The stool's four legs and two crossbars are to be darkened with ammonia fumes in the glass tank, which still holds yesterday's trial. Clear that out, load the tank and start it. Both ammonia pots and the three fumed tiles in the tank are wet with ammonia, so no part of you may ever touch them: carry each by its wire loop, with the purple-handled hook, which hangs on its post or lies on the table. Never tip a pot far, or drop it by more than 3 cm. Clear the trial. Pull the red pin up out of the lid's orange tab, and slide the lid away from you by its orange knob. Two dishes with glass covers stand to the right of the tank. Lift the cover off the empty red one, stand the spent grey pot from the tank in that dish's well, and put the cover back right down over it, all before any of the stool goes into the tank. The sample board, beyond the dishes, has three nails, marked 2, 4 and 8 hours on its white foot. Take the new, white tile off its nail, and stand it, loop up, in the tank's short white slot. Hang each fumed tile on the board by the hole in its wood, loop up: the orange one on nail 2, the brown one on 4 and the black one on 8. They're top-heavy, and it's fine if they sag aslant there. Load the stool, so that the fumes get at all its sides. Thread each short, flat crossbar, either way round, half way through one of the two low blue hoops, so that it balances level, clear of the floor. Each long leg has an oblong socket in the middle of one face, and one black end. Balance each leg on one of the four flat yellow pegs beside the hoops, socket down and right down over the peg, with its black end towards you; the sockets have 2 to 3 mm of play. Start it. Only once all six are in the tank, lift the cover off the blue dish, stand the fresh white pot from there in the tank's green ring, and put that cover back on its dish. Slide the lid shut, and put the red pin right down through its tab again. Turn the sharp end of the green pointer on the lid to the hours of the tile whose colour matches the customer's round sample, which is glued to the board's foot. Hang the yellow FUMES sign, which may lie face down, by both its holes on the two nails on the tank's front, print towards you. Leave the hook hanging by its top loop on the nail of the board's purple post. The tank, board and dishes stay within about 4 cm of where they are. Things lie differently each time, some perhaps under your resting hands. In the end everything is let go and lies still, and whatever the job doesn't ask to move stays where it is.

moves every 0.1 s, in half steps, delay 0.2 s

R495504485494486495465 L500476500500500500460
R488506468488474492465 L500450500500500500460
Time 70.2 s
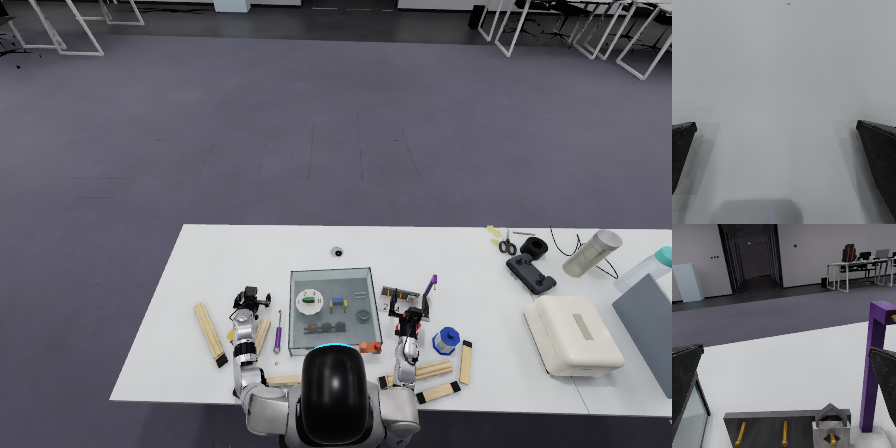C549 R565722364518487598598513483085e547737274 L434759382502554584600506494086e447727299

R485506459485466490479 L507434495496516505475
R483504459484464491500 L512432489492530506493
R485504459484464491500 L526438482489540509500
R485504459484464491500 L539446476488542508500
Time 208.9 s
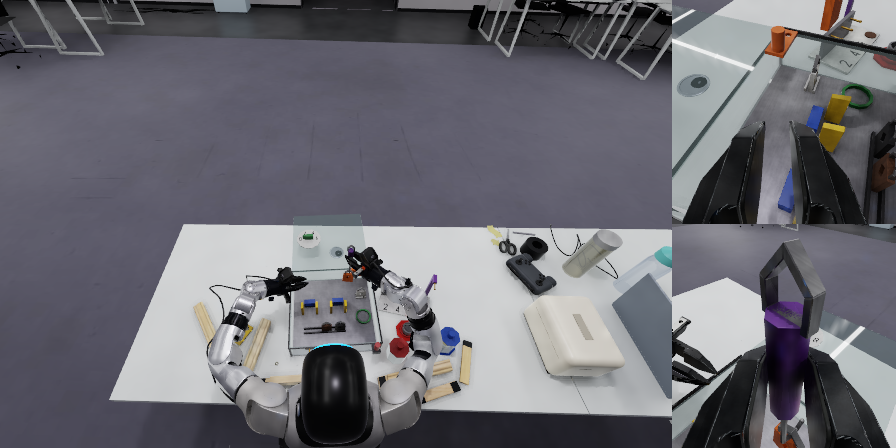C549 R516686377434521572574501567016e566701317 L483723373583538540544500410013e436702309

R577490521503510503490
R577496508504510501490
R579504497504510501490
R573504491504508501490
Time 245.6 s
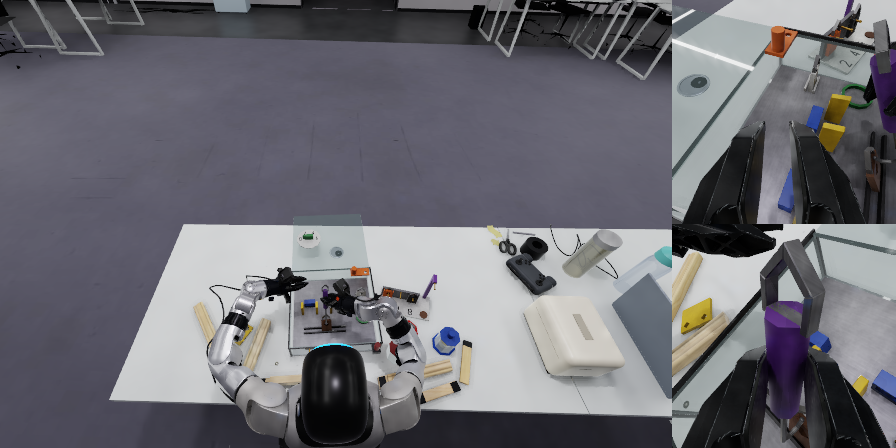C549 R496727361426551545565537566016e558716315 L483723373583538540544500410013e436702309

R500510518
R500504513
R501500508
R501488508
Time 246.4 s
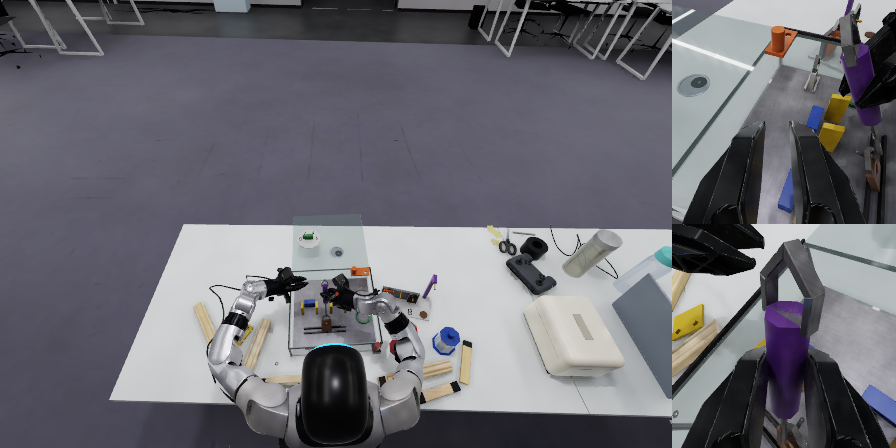C549 R496727365427551545566536566016e558715316 L483723373583538540544500410013e436702309

R504468459537500503490
R504468459539500504490
R503468460537500503490
R504472464536502501490
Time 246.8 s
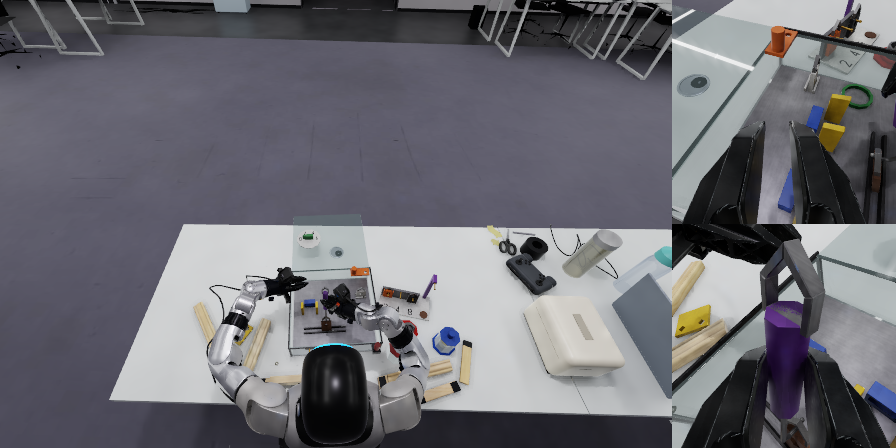C549 R496724358425541552565526572016e561719311 L483723373583538540544500410013e436702309

R505476470531502500490
R504482474526502501490
R503490484516502500490
R502492486513502500490
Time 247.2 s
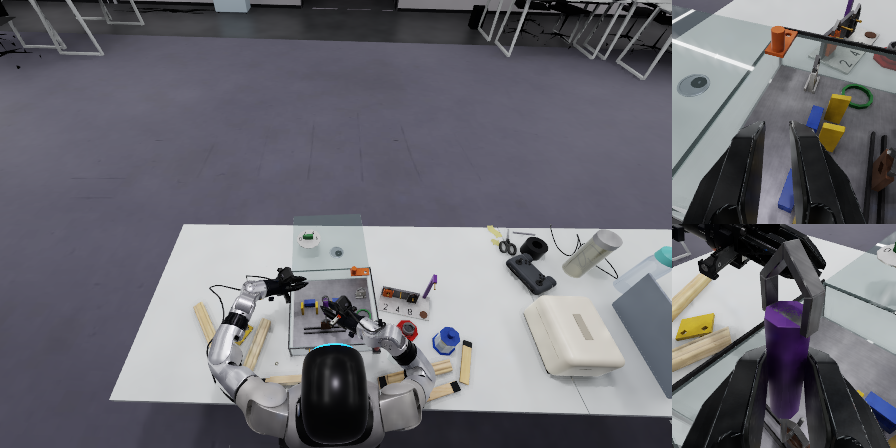C549 R496720351425529559564512576016e564723304 L483723373583538540544500410013e436702309

R503496487511502499490
R505496485511502499490
R503496487511500499490
R502496486511500499490
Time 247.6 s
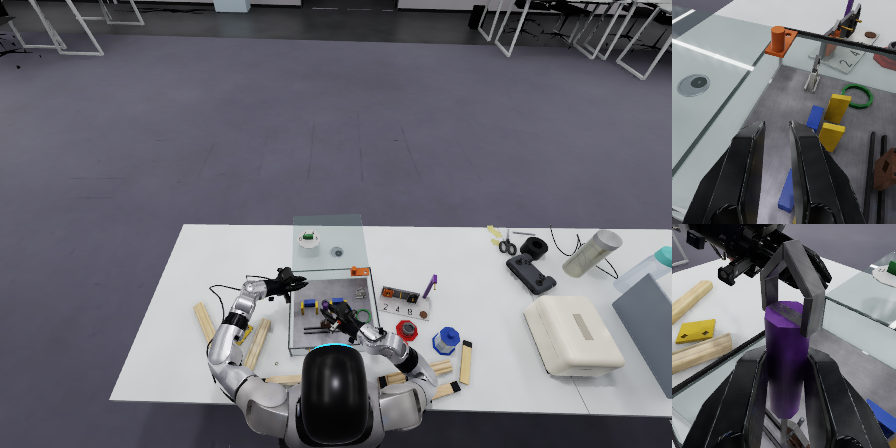C549 R496718348425524562565506576016e565724301 L483723373583538540544500410013e436702309

R503498487510502501490
R502500491507502501490
R503502497
R503504500
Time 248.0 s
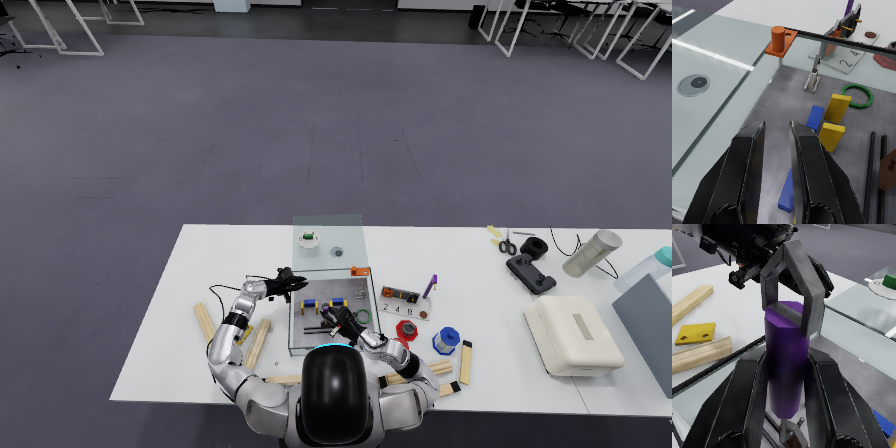C549 R496716346425519563565501576016e566725299 L483723373583538540544500410013e436702309

R503506500
R503506500
R503506500
R503506500
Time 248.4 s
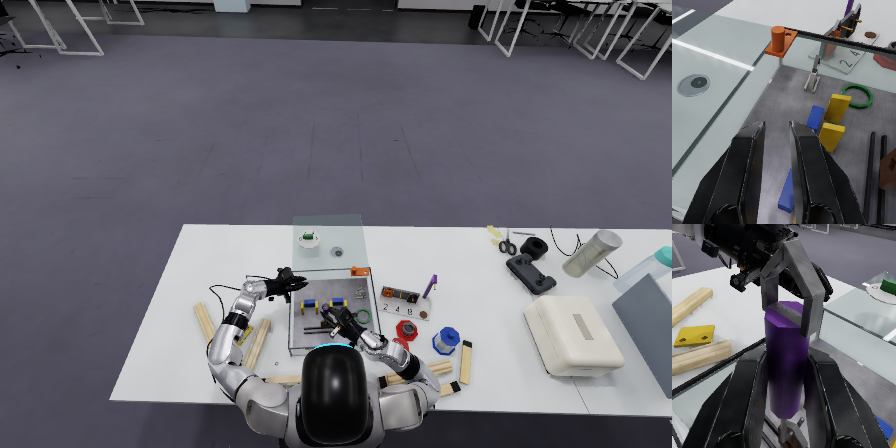C549 R496716346425518564565500576016e566725298 L483723373583538540544500410013e436702309

hold
hold
hold
hold
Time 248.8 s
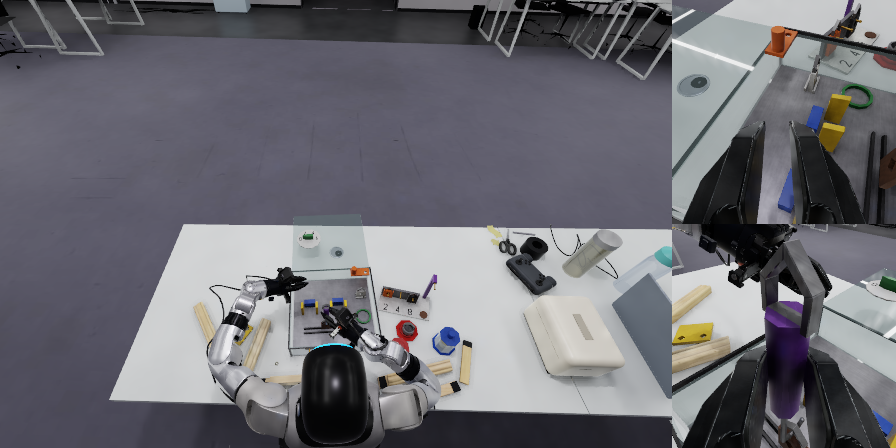C549 R497717346425519564565500576016e566725298 L483723373583538540544500410013e436702309

R500480500
R500460500
R509442502499502502490
R519438506497506500490
R549436516497510500490
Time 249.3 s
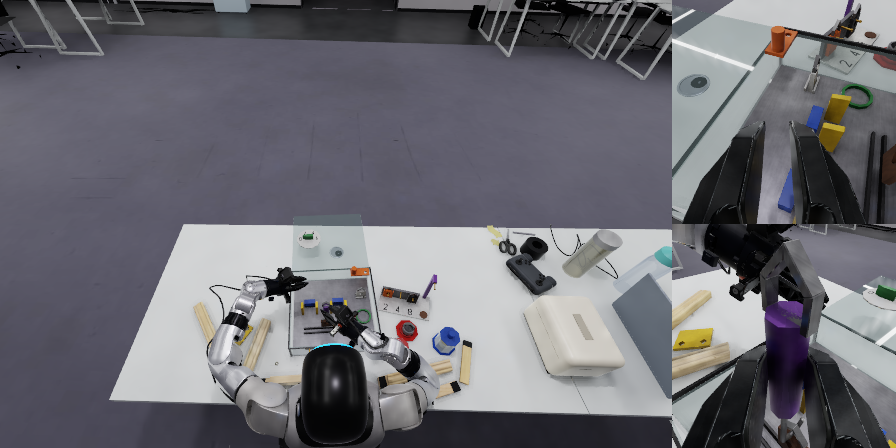C549 R497712346425518564565499576016e566723301 L483723373583538540544500410013e436702309

R574436524496512499490
R587450530496512502490
R579458528496510505490
R577466529499510504490
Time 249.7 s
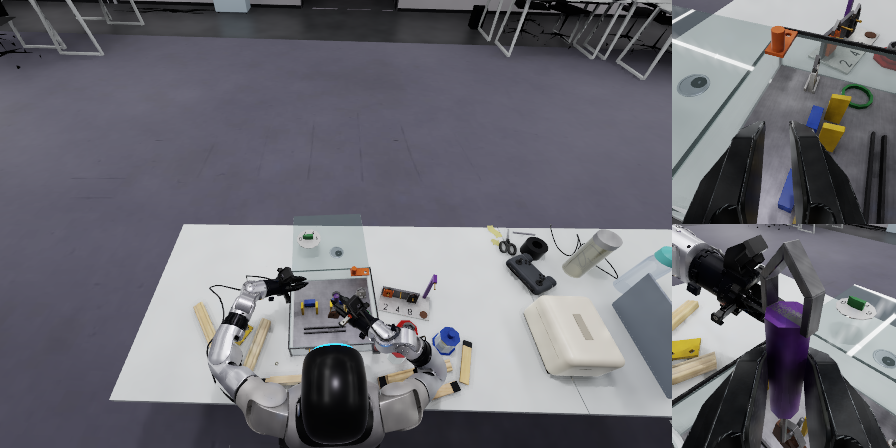C549 R506701349430519569570499572016e571715305 L483723373583538540544500410013e436702309

R579472531500508503490
R583480532500510503490
R581484532502510501490
R581488532502510501490
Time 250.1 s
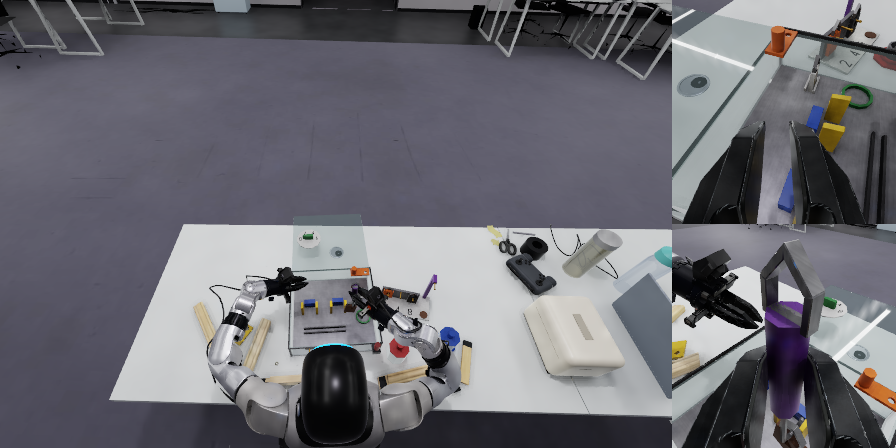C549 R519697353432519571572500569016e577711300 L483723373583538540544500410013e436702309

R585494533502510501490
R577498529502512501490
R577500529503512500490
R577504529503510500490
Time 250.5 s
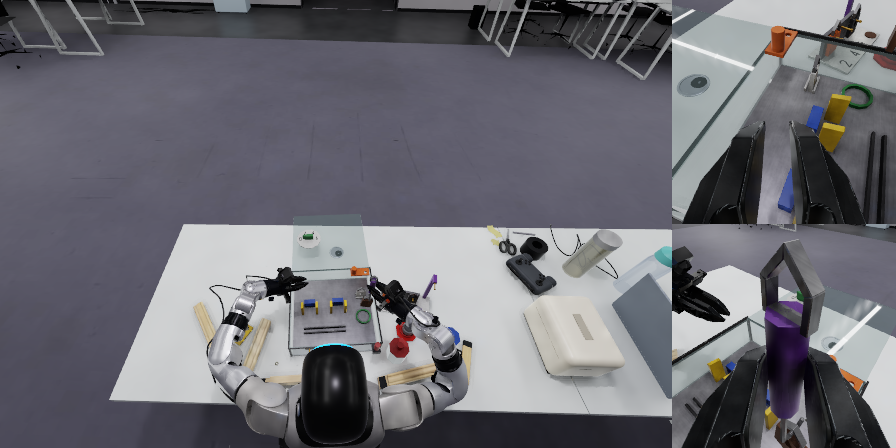C549 R532697358435520573575501566016e579711295 L483723373583538540544500410013e436702309

R583508532503512500490
R582514530504510501490
R580522529504510501490
R577528529503512500490
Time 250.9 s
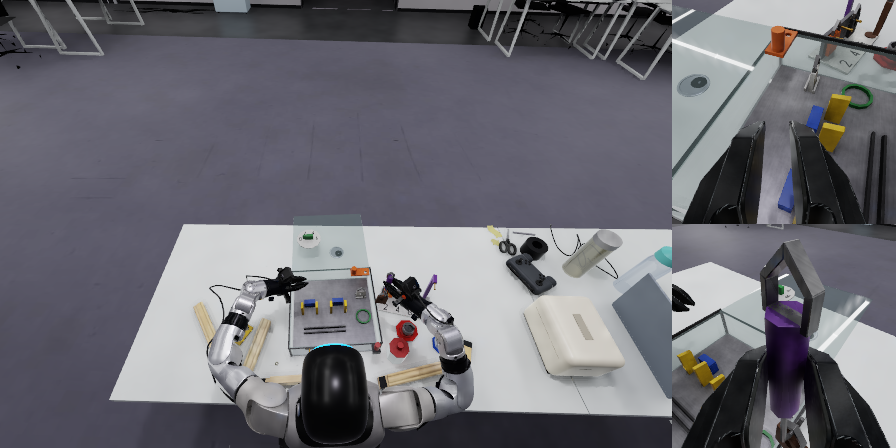C549 R544699362439520577578502562016e581711291 L483723373583538540544500410013e436702309

R561538524501512498490
R548542517501510498490
R535540511503508500490
R528532511503508500490
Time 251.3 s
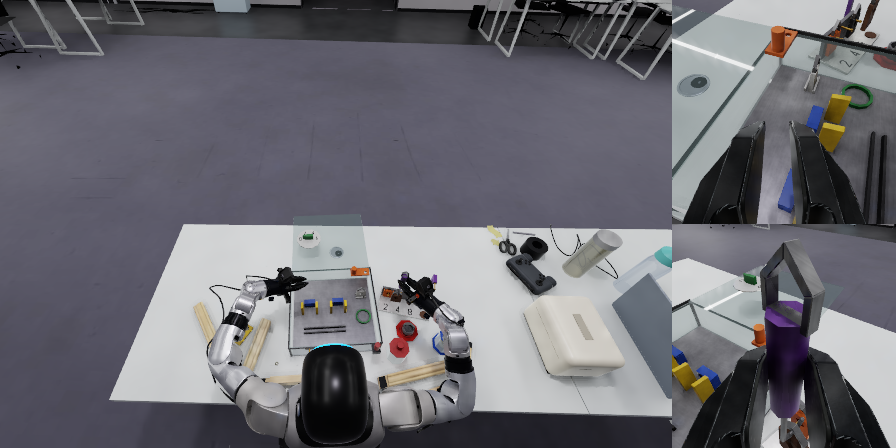C549 R556706366444520580582501557016e581712288 L483723373583538540544500410013e436702309

R523524510503506500490
R516512506
R512512502
R507512501
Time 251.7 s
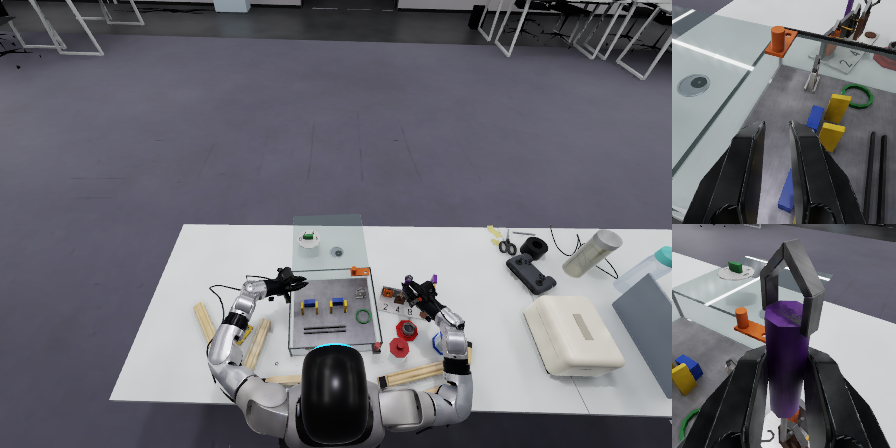C549 R560713368446520582584500555016e580715286 L483723373583538540544500410013e436702309

R504512501
R504510501
R504512501
R506512502
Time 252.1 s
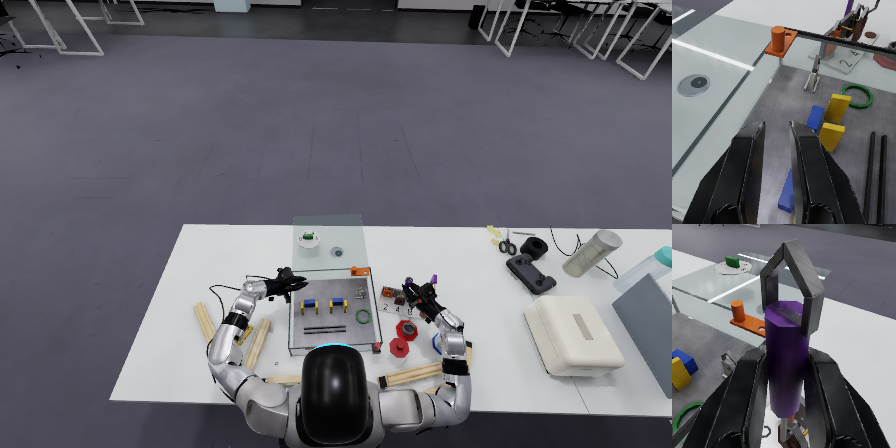C549 R560716368447520582584500554016e579716286 L483723373583538540544500410013e436702309

R504508501
R504502501
R506498500
R506496500
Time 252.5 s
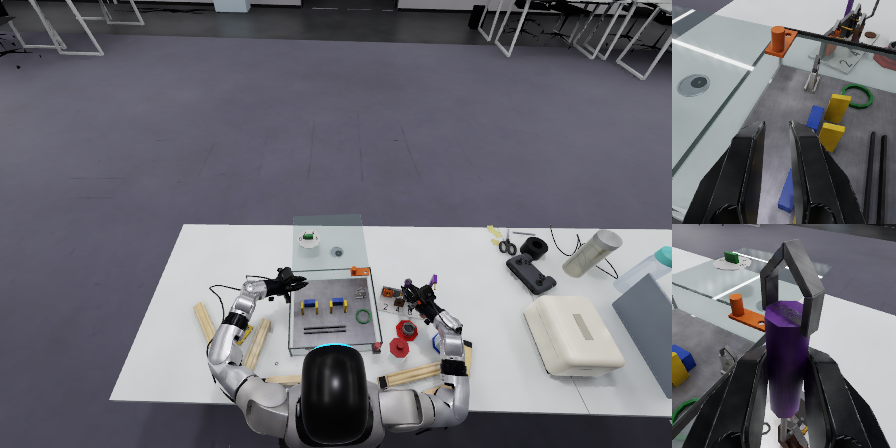C549 R560718368447520582584500554016e578717286 L483723373583538540544500410013e436702309

R504494501
R504494501
R504494501
R504492501
R504494501
R502496501
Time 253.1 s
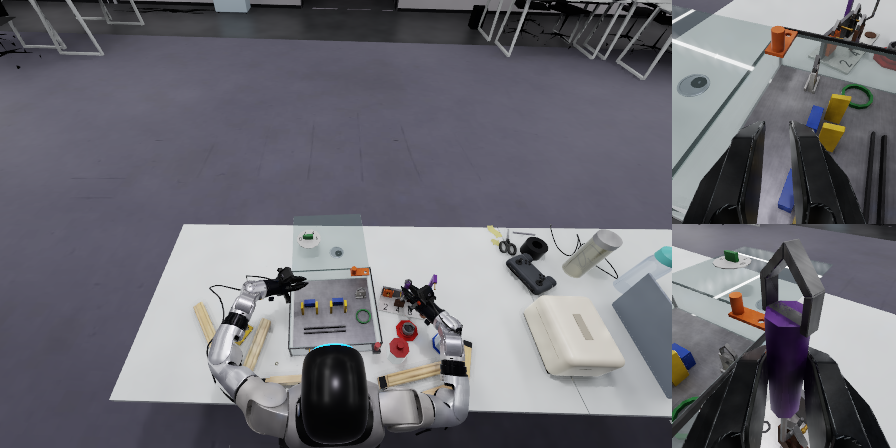C549 R560719368447520582584500554016e578717285 L483723373583538540544500410013e436702309

hold
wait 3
R499498504
R499498510
R501502517
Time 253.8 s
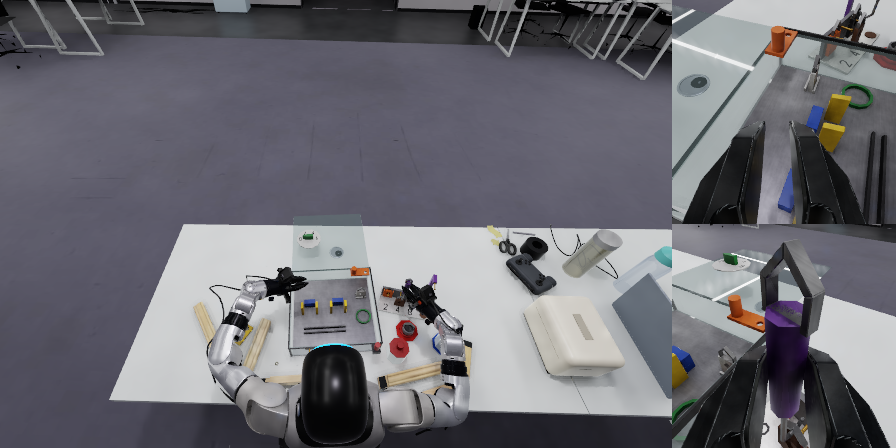C549 R561718368447519583584500554016e578717286 L483723373583538540544500410013e436702309

R503506521
R507508522
R506506521
R504508514
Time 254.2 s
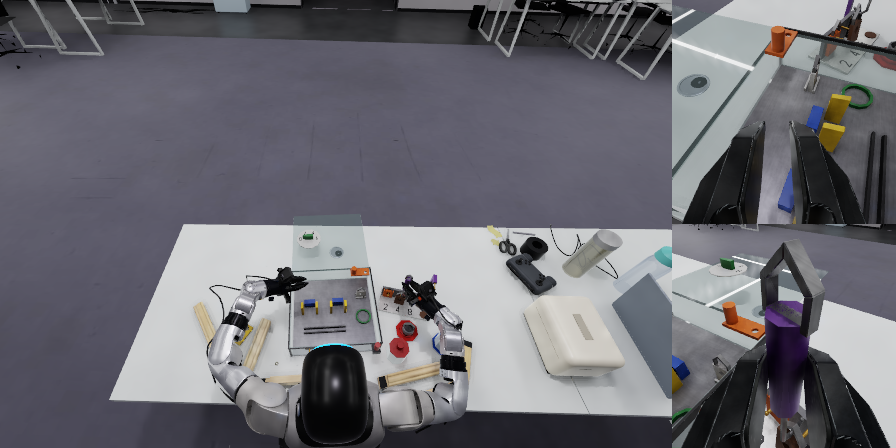C549 R561717371447518583584501554016e578716289 L483723373583538540544500410013e436702309

R502508513
R502508513
R501508508
R500510503
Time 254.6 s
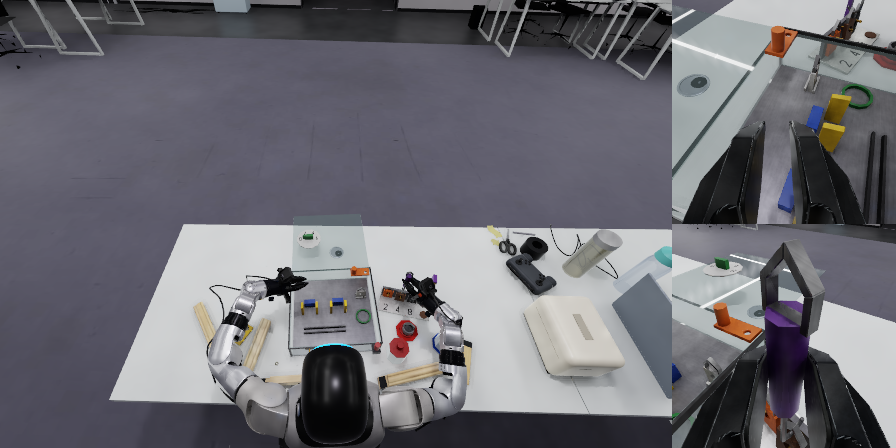C549 R562717374447518583584501554016e578716291 L483723373583538540544500410013e436702309

R497508500
R497508500
R497508500
R497510500
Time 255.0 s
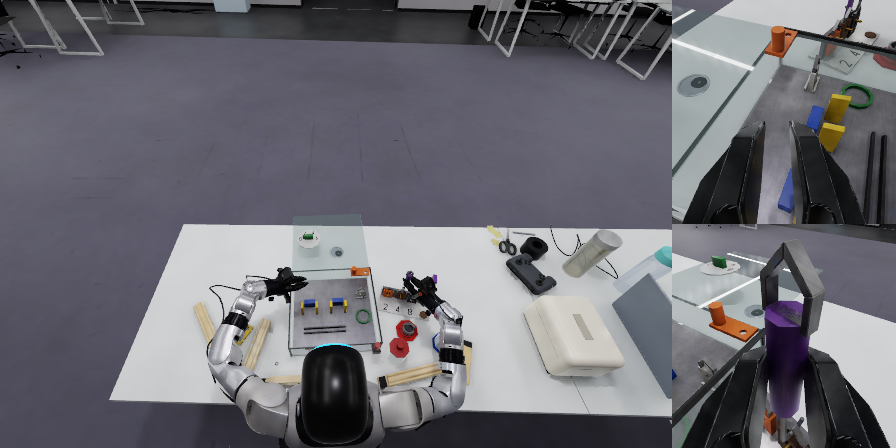C549 R562718375447519583584500554016e577716292 L483723373583538540544500410013e436702309

R496512499
R496512499
R496510499
R497508500
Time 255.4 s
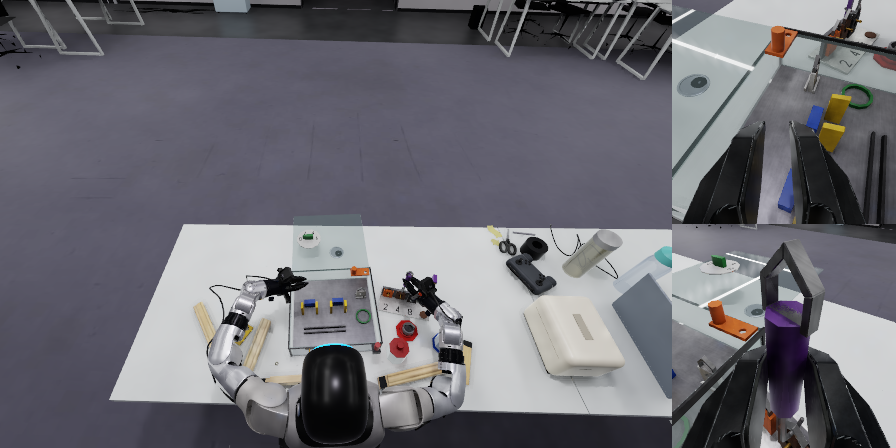C549 R562719375447519583584500554016e577716292 L483723373583538540544500410013e436702309

R497506500
R497506500
R496506499
R497504500
